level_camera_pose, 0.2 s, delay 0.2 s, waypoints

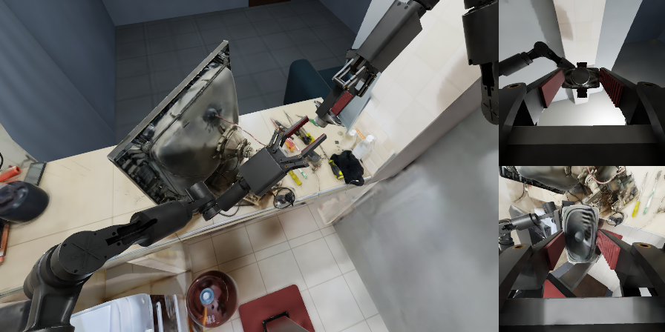R 190 366 371, -48 82 -30, 70 57 43, 49. L 163 407 354, 75 -50 45, -52 0 86, 60. Camera 864, 0 86 51, 100 0 0
R547592343452582470570557543049 L541602339575450545448500586060

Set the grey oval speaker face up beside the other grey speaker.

R548590343452582470570557543045 L541602339574450545448500586060
